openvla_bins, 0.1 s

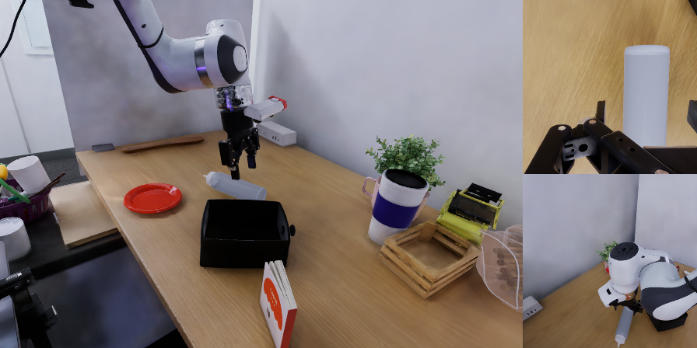R -43 -4 713, 11 93 36, -47 37 -80, 78. Camera 399, 9 -89 -45

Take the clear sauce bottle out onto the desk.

128 122 125 128 128 128 228
